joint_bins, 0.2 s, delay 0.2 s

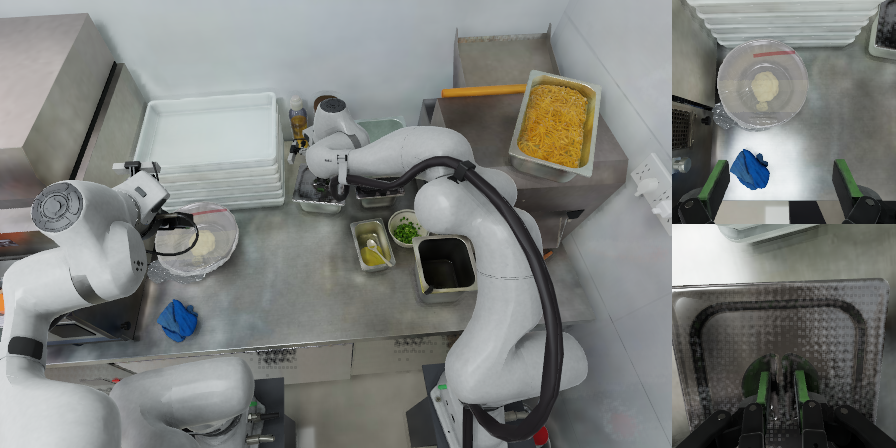R joints 5 48 28 -82 -18 130 -43, 667 28 94, 3 14 -99, 98 -20 0, 25. L joints 6 -62 7 -160 2 126 11, 345 376 395, 47 1 -89, 0 -100 -1, 91. Camera -123 23 1099, 53 -3 -85, -8 -100 -2

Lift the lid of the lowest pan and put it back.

127 127 128 126 128 129 128 0 128 128 128 128 128 128 128 255
